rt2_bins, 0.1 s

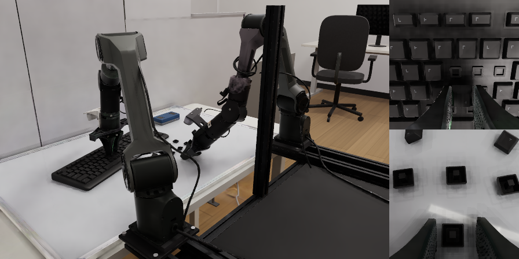R 223 -39 22, 66 21 -72, 33 -95 2, 30. L 388 135 47, 7 3 -100, 26 -97 -2, 15. Camera -427 667 480, 61 -70 -36, -75 -66 0

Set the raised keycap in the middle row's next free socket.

0 128 128 128 128 128 128 175 128 128 128 128 128 127 255
